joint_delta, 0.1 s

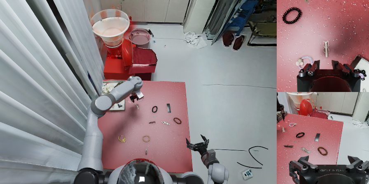R joints -121 72 72 135 19 -33 -37, 301 -349 203, 79 19 -59, 26 -97 3, 102. L joints 162 83 -84 -45 -15 -15 61, 608 66 64, 0 0 -100, -59 81 0, 34. Camera 33 3 1357, 46 3 -89, 5 -100 -1

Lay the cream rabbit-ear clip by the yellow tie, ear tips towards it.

L513503502505501511492499
